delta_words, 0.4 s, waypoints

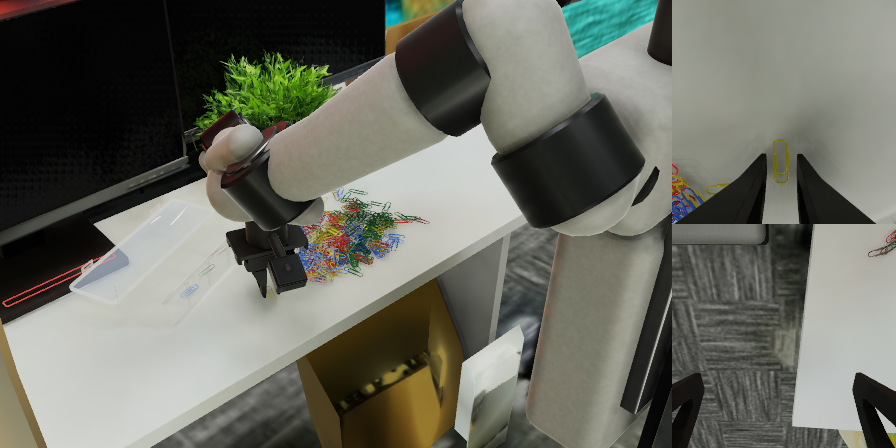R 268 543 1049, 2 100 -3, -70 4 72, 89. L -95 761 922, 0 100 -1, -93 0 -37, 18. Camera 773, 0 58 82, 100 0 0

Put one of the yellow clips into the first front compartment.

R right 0 tipaway 1 L left 1 down 1 tipaway 0 close 10
